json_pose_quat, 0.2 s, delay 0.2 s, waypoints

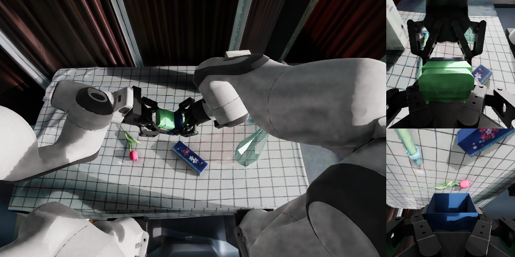R 368 36 180, -2 77 -63, -100 -3 -1, 59. L 366 74 206, 3 -74 -67, -100 -4 0, 59. Camera 37 -19 868, 41 -1 -91, -5 -100 -1
{"right": {"position": [0.368, 0.036, 0.180], "rotation": [0.301, -0.651, 0.626, 0.306], "gripper": 0.059}, "left": {"position": [0.366, 0.074, 0.206], "rotation": [0.281, 0.658, -0.633, 0.296], "gripper": 0.059}}

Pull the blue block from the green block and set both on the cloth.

{"right": {"position": [0.367, 0.025, 0.170], "rotation": [0.300, -0.650, 0.626, 0.310], "gripper": 0.020}, "left": {"position": [0.364, 0.090, 0.221], "rotation": [0.283, 0.658, -0.634, 0.292], "gripper": 0.019}}
